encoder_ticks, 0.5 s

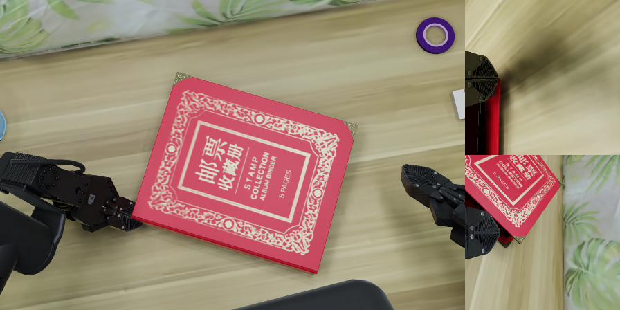R joints 65 -35 -31 -142 -49 26 16, 282 -266 142, 67 47 -57, 39 -88 -28, 0. L joints -8 48 -29 -106 165 -1 83, 292 185 32, -24 -45 -86, 90 -43 -2, 3. Camera 152 36 1108, 20 -3 -98, -15 -99 0
2783,1644,1699,437,1489,2349,2229,0,1955,2599,1717,842,3922,2031,2993,3

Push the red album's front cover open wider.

2783,1644,1699,437,1489,2349,2229,0,1547,2659,1416,846,3956,2035,3072,0
